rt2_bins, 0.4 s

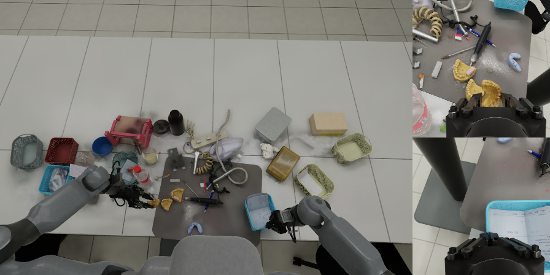R 225 -276 91, -8 33 -94, 97 25 0, 4. L 308 225 123, -11 -62 -78, -94 -19 28, 36. Camera 73 -24 1303, 43 1 -90, 3 -100 0

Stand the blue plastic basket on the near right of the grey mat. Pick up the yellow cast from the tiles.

0 112 170 126 127 128 136 255 137 67 139 121 162 203 255
